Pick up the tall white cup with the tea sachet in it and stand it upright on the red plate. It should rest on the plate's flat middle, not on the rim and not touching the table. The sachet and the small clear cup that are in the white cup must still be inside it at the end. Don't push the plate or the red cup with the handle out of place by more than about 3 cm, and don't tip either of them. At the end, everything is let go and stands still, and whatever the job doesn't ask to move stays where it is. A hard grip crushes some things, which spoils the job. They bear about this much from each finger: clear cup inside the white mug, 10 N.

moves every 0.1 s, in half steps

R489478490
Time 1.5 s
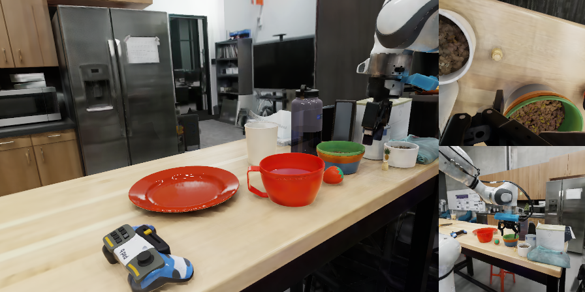C516 R593556423488599498433490426088e644456317

R477458480
R453426469499508498500
R431398459498518496500
R407386459498532496495
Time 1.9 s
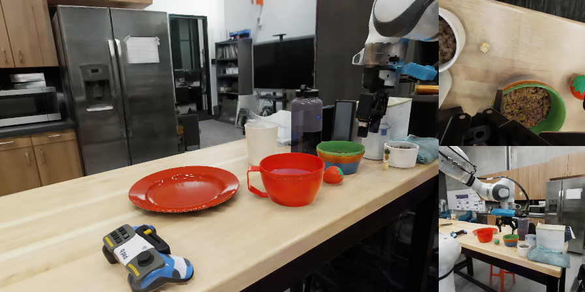C516 R587549420490599499430492429088e644457315

R391386464499540494495
R381402480497546493488
R375416491496550491493
R369434512494552492486
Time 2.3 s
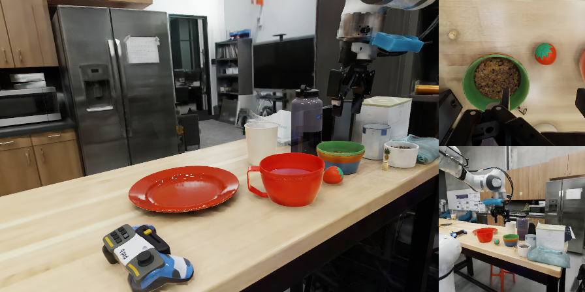C516 R571534417493600503416496446074e640457314

R362448526491552491493
R357464543491552491487
R356474555491552489493
R358486569491552489487
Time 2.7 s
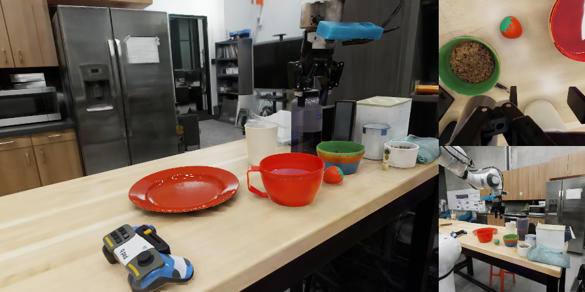C516 R554529420496600504406497466060e632455323

R363494580492552486493
R371502594492552486487
R377508602493552485493
R387516613493554485492
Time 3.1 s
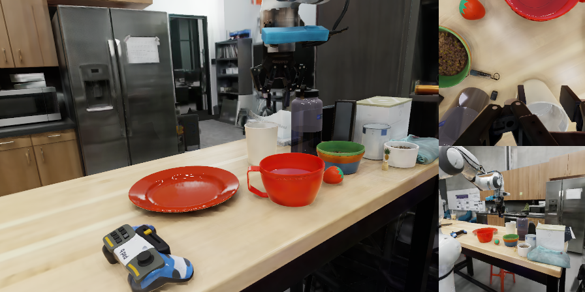C516 R533529432501600502400501494045e616457343

R394522619494554487500
R406530622494552487500
R416534624494550487500
R435532613495536489500
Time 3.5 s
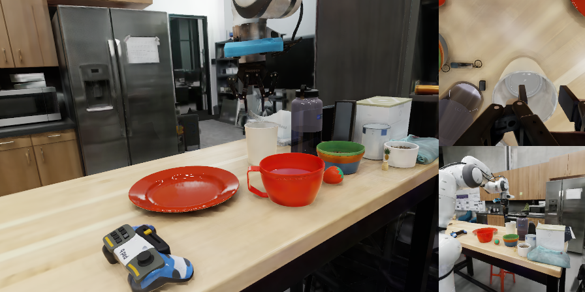C516 R522535448506600499402506518042e602466361

R450528602498522492500
R466514570499512494500
R479500540500508496500
R488490517500504496500
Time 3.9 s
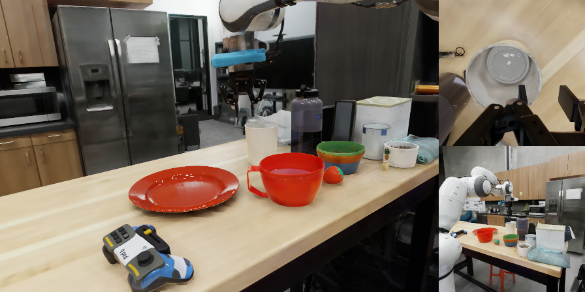C516 R517539458507600497403507524042e595475372

R494484505
R498484501
R501488502
R499494503
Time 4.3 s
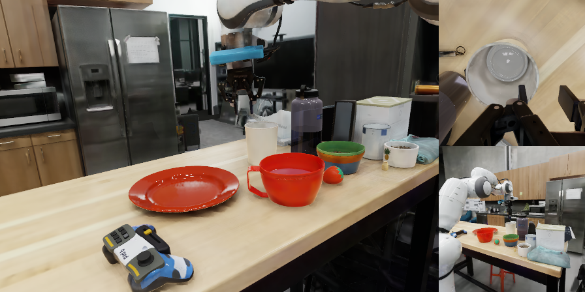C516 R516537458508600498403508524042e593476372

hold
R499504503
R501504502
hold
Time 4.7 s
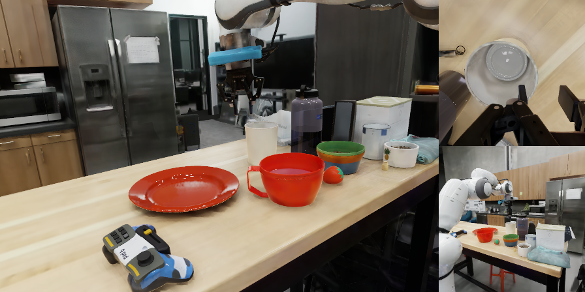C516 R516538459509600498404509525042e592477373

hold
R502496499
R501496497
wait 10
R502518499
R500536500
R501558502
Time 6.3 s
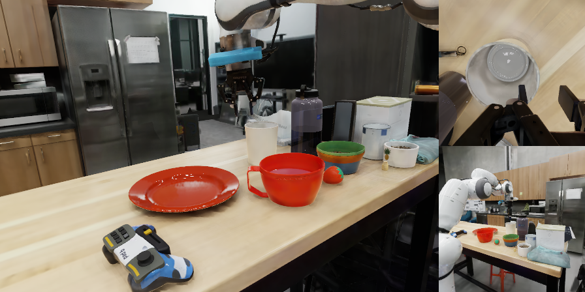C516 R516539458510599497404510525042e592477373

R500572504
R499572507
R501566506
R502550508
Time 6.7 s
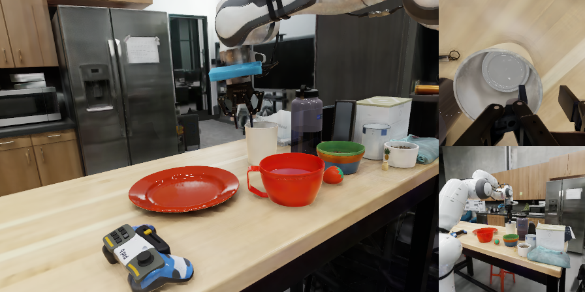C516 R516549458510599496404511524042e592477373

R502536508
R502522508503502503460
R502512508503502503460
R500508509503502503461
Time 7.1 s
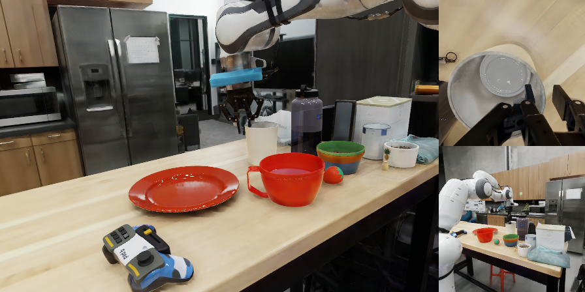C516 R517551458511599496404511524024e593477373

R500506509504502505471
R500506509504502505481
R499506507503502503490
R502506504
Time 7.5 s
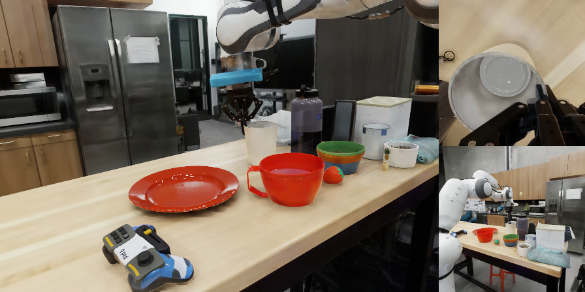C516 R516551458510599497404510525004e593477373

R502506504
R502506504
R502506504
R501506502
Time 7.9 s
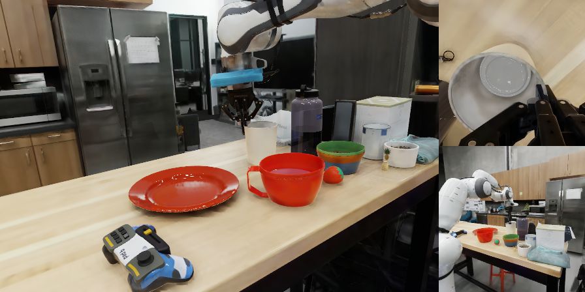C516 R517551458509600498404509525004e593476372

R501506502
R501506502
R501494502
R501482502
R501460502
R498438501
R497424499
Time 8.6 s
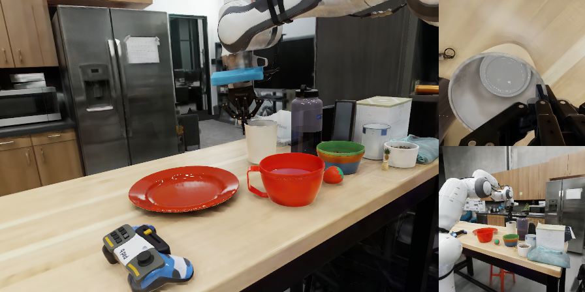C516 R517549459509600499404509526004e593476372

R498414495
R497430493
R496450491
R496468491
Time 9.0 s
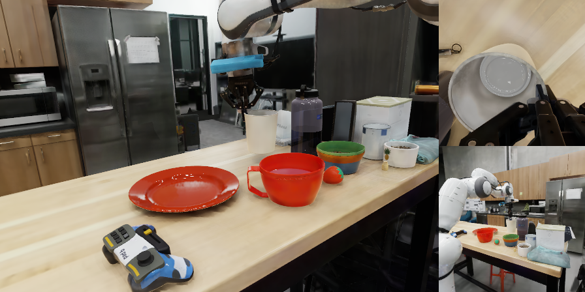C516 R517542460509600499404508527004e593476372

R495476489
R495478489
R495478489
R492480493
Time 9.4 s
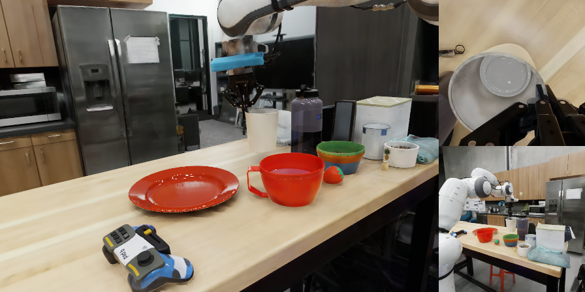C516 R518541459509600499404509526004e593476372

R491486495
R493494499
R495502502
R497506503
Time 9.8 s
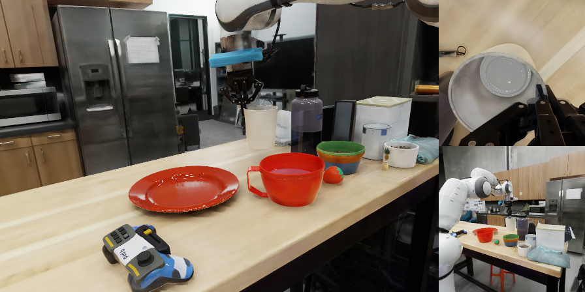C516 R517539458509600498404510525004e593477372

R499506503
hold
hold
hold
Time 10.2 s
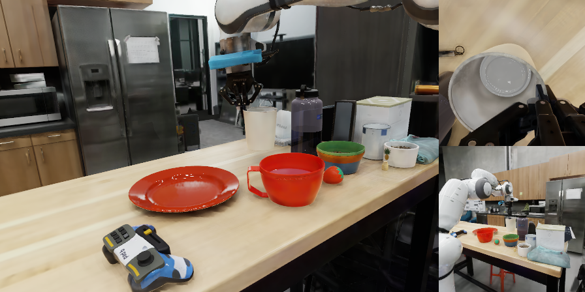C516 R516540459509600498404510525004e592477373

R503496501
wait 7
R485496482
R470494468
R450490448
R434488433
R433488430
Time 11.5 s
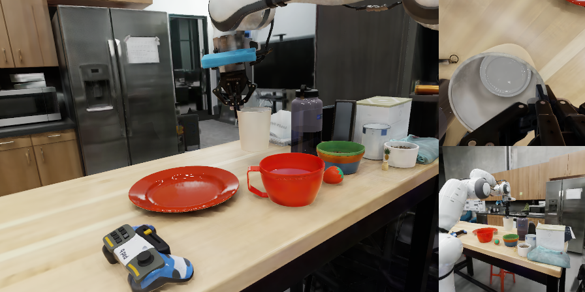C516 R510539453509600498403509523004e590477371

R430490429
R431492430
R432494432500506500496
R428496434500506500496
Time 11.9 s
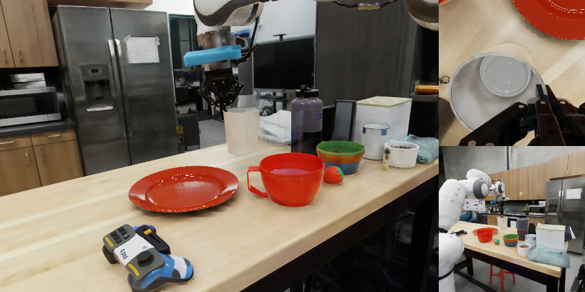C516 R500537442509600497403509523004e587477368

R425500433500506500496
R423502436502506499496
R420506435502506499496
R418508436502506499496
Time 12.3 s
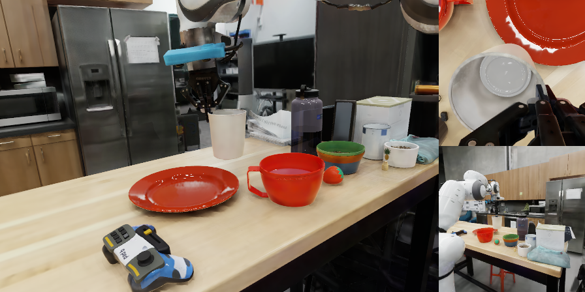C516 R490537432508600497403509522004e583479365

R422508439501506497496
R420508440501508497496
R419510443502508499496
R419512443502506499496
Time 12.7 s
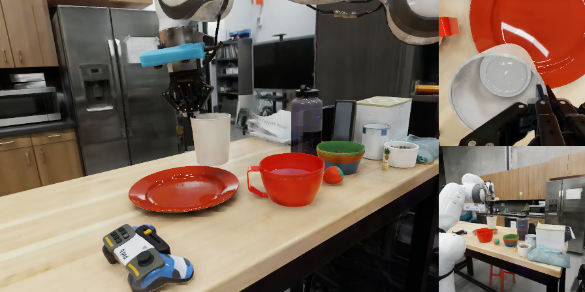C516 R480537421508600496403509523004e577483364

R420520444504506498496
R422524445504506498496
R427528452504508498496
R441526468504508500496
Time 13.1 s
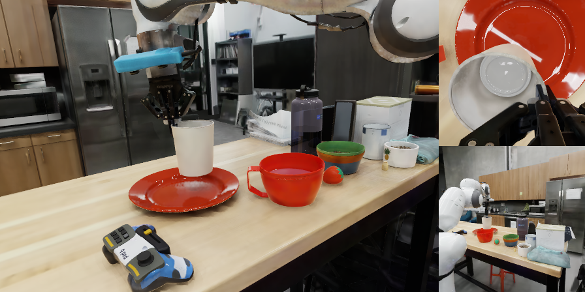C516 R470539411509600496403509522004e571490362

R458534484504508500496
R472538497504506500496
R481538502504506500496
R482536504506506499496
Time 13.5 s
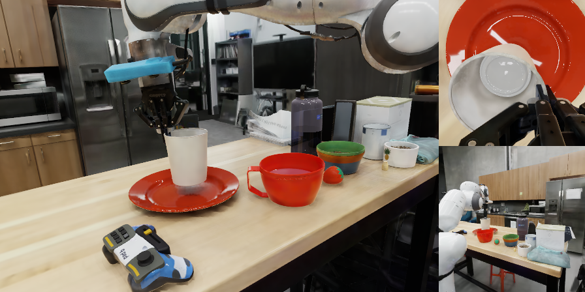C516 R467544409509599495403510522004e568493362

R481534502507506501496
R482530499507506501496
R485528500507506501496
R487528501507506501496
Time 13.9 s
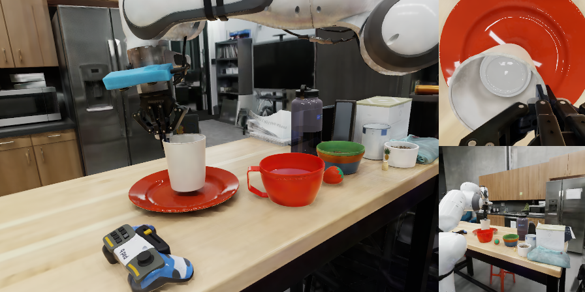C516 R466547409509599495403510522004e567494362

R490528502507506501496
R493526503507506501496
R495520502506506499496
R497512503506506499496
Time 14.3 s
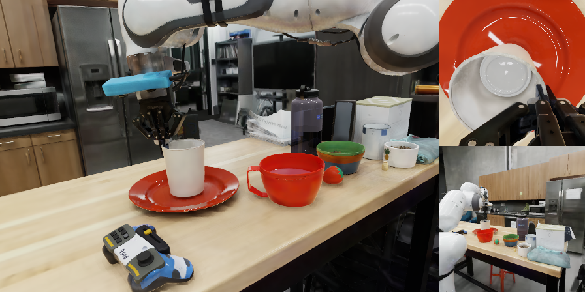C516 R465550409509599495403510523004e567493362

R497506503506506499496
R495506504507506501496
R495506504507506501496
R495506504507506501496
R498504501504504500496
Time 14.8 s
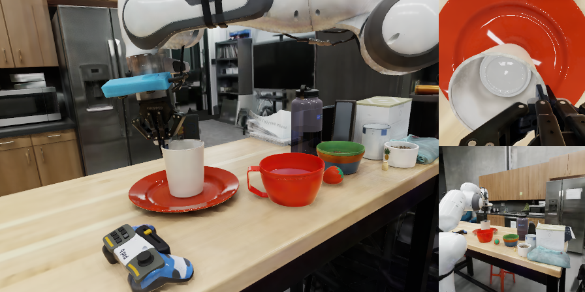C516 R465550409509600497403509524004e567493362

hold
hold
hold
hold
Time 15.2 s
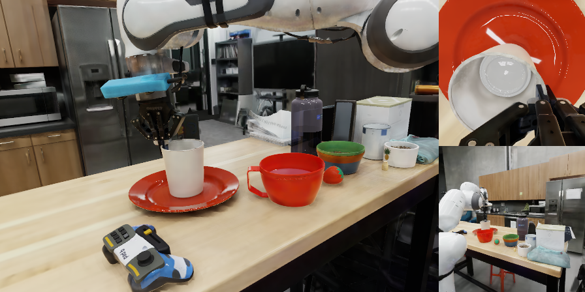C516 R465550409509600498404509525004e568492361

hold
hold
hold
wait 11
R500504500500500500538
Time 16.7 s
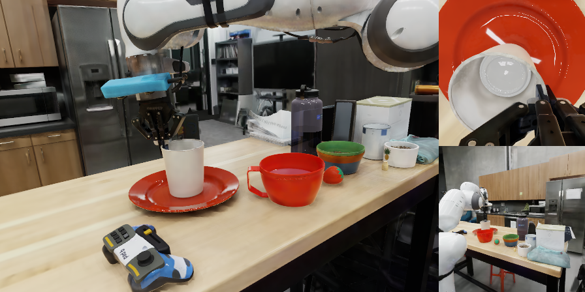C516 R465550409509600498404509525005e568492361

R500504500500500500538
R500502500500500500535
R496494502501500502526
R494490501501500502517
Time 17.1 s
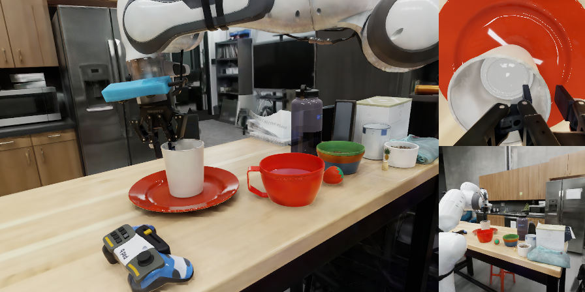C516 R465552409510599498404510525038e568492361

R494490501501500502508
R496490502
R496492500
R497494499
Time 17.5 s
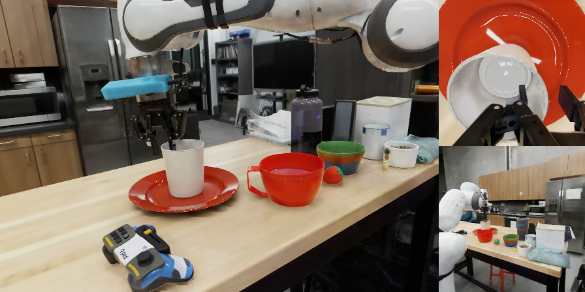C516 R465551409509600498404509525042e568492361

hold
hold
hold
hold
R499484498
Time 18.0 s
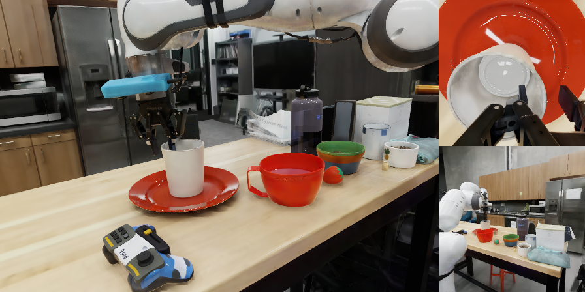C516 R465550409508600498404509525042e568493361

R499468498
R496440500
R494444501
R490428502502500504500
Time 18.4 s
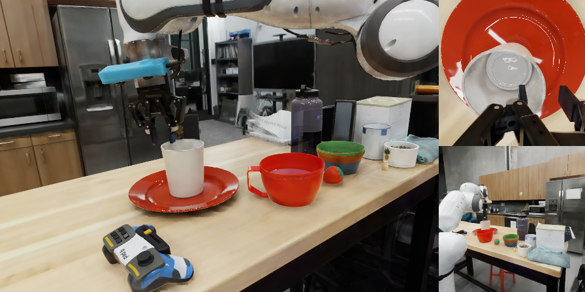C516 R465542409509600497404509526042e566496362

R489454505
R490474507e470560503
R493494508
R494504507
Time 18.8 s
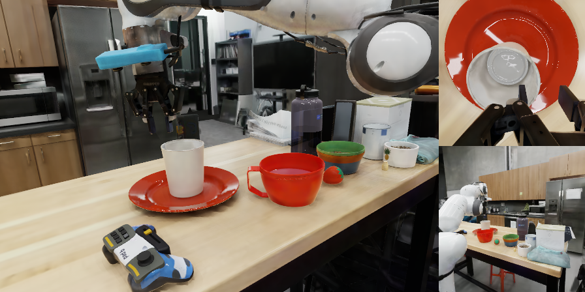C516 R464537409507600497404508526042e563502362

R496506506
R498502505
hold
hold
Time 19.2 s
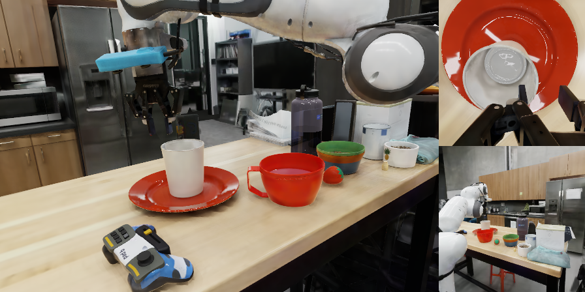C516 R464538409507600498404507526042e561505362

hold
hold
hold
hold
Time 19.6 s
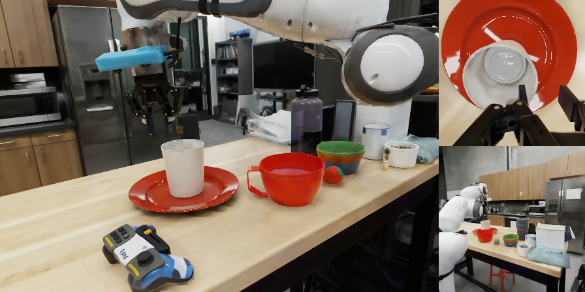C516 R464537409507600499404507526042e561505362

hold
hold
hold
hold
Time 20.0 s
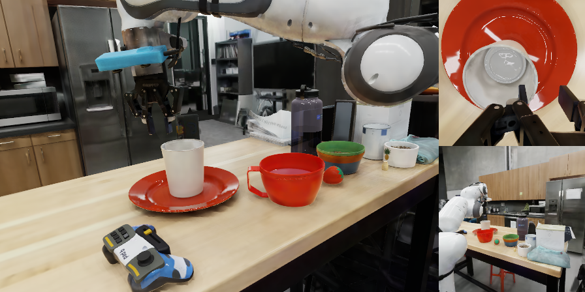C516 R464537409507600499404507526042e561505362

hold
hold
hold
hold
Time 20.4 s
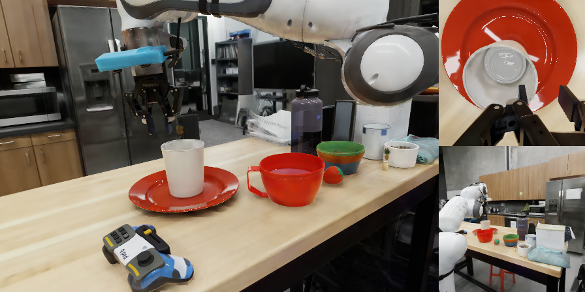C516 R464537409507600498404507526042e561505362

hold
hold
hold
hold
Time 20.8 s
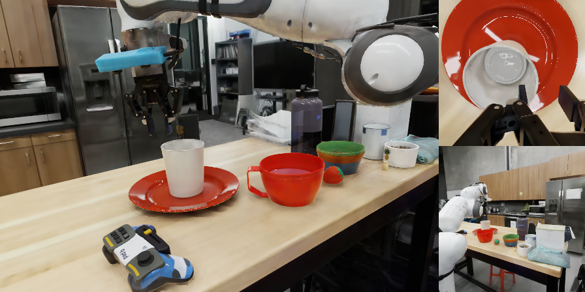C516 R464538409507600498404507526042e561505362

done
